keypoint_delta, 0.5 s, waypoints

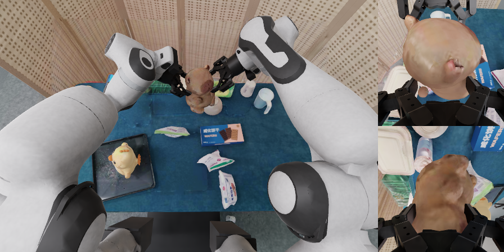R 99 618 437, -66 74 -11, 11 -4 -99, 76. L -2 616 422, 68 73 7, 11 0 -99, 76. Camera 880, 1 93 36, 100 -1 0

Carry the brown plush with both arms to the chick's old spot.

R697514494502490531480497521 L707523532492499485513498477
